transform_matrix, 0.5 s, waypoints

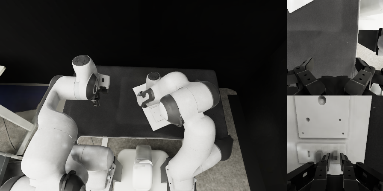R 452 -63 46, 1 0 -100, -43 90 0, 22. L 329 243 318, 1 0 -100, -100 0 -1, 85. Camera -122 -15 1177, 48 1 -88, 3 -100 1
right matrix: -0.901 -0.434 0.006 0.452 -0.434 0.901 -0.001 -0.063 -0.005 -0.004 -1.000 0.046; gripper: 0.022
left matrix: -0.003 -1.000 0.013 0.329 -1.000 0.003 -0.002 0.243 0.002 -0.013 -1.000 0.318; gripper: 0.085

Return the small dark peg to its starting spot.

right matrix: -0.900 -0.435 0.003 0.452 -0.435 0.900 0.001 -0.063 -0.003 0.000 -1.000 0.040
